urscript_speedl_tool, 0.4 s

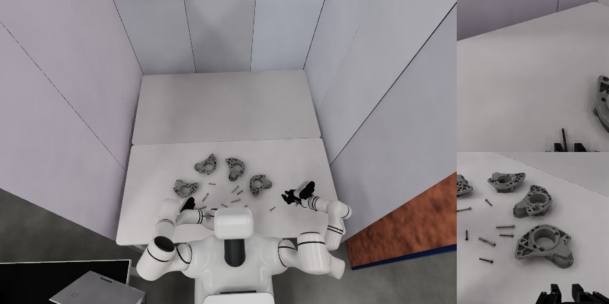R 275 1242 439, -48 74 46, 72 4 69, 20. L -254 1367 397, -57 75 32, 49 0 87, 20. Camera 1386, -1 88 48, 100 1 0

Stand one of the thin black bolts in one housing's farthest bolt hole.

speedl(in_tool([0.000, 0.000, 0.000, 0.00, 0.00, 0.00]), a=5) # right
rq_move(175) # right
speedl(in_tool([-0.003, 0.000, 0.005, 0.00, 0.00, 0.00]), a=5) # left
rq_move(173) # left
